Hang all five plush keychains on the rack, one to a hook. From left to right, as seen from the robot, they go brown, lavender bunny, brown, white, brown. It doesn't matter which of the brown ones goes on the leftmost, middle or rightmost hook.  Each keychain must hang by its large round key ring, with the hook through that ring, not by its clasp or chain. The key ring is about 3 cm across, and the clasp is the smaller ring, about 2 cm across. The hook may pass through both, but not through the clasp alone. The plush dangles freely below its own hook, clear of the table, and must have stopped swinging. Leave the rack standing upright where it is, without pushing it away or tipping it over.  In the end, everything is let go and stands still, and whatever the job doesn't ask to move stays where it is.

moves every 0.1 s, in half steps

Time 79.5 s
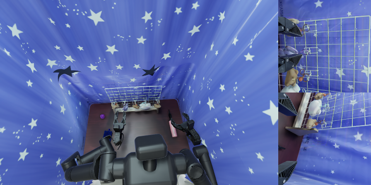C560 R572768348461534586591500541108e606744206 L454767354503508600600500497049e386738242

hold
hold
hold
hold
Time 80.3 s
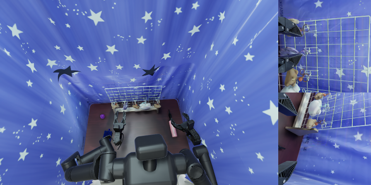C560 R572768348461534586591500541108e606744206 L454767354503508600600500497049e386738242

hold
hold
hold
hold
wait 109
done
